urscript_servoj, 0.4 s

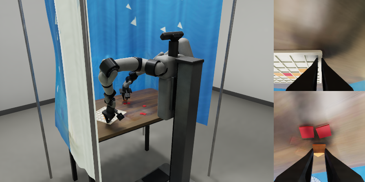R joints -59 10 -79 -61 -39 -8 -59, 512 -14 29, 19 -8 -98, 46 89 1, 24. L joints -3 103 -41 -138 -69 -10 -39, 276 313 17, 24 9 -97, -35 94 0, 7. Camera -852 983 719, 72 -60 -34, -64 -77 0
servoj([-1.0316, 0.1708, -1.3866, -1.0625, -0.6754, -0.1430, -1.0277]) # right
rq_move(187) # right
servoj([-0.0587, 1.8006, -0.7111, -2.4041, -1.2089, -0.1694, -0.6742]) # left
rq_move(235) # left

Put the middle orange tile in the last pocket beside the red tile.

servoj([-1.0771, 0.1440, -1.4403, -1.1681, -0.6764, -0.1636, -1.0566]) # right
rq_move(204) # right
rq_move(249) # left
